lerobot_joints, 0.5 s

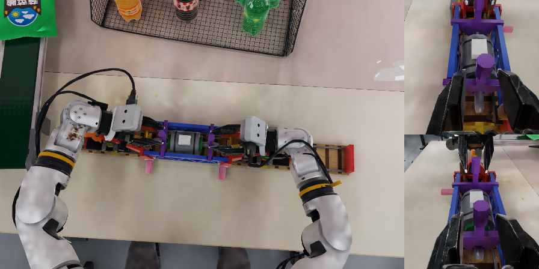R joints -51 -46 48 34 52 -12 71, 330 -50 107, 5 96 -27, 100 -5 -1, 30. L joints -68 49 -65 44 -53 -9 -78, 337 72 103, -5 -87 -49, -100 5 0, 29. Camera 139 -29 850, 26 1 -97, 3 -100 0
{"right_j1.pos": -51.4, "right_j2.pos": -45.8, "right_j3.pos": 47.9, "right_j4.pos": 34.0, "right_j5.pos": 51.8, "right_j6.pos": -11.7, "right_j7.pos": 70.5, "right_grip.pos": 36, "left_j1.pos": -68.2, "left_j2.pos": 49.0, "left_j3.pos": -65.2, "left_j4.pos": 43.9, "left_j5.pos": -52.5, "left_j6.pos": -8.9, "left_j7.pos": -77.8, "left_grip.pos": 36}

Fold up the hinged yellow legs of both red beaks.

{"right_j1.pos": -51.3, "right_j2.pos": -47.0, "right_j3.pos": 46.6, "right_j4.pos": 35.8, "right_j5.pos": 52.8, "right_j6.pos": -13.0, "right_j7.pos": 73.6, "right_grip.pos": 37, "left_j1.pos": -68.8, "left_j2.pos": 50.3, "left_j3.pos": -64.7, "left_j4.pos": 45.3, "left_j5.pos": -53.1, "left_j6.pos": -9.2, "left_j7.pos": -80.6, "left_grip.pos": 36}
